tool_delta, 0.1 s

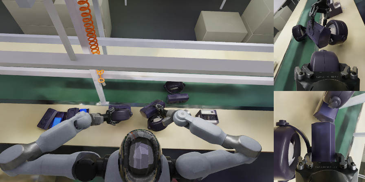R 158 1149 524, -45 71 53, -39 -70 61, 63. L -90 1105 457, 69 61 38, 6 48 -88, 78. Camera 1341, 2 86 51, 100 -2 0

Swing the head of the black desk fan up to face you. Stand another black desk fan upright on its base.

R503496507517498505460 L482489491501500503459
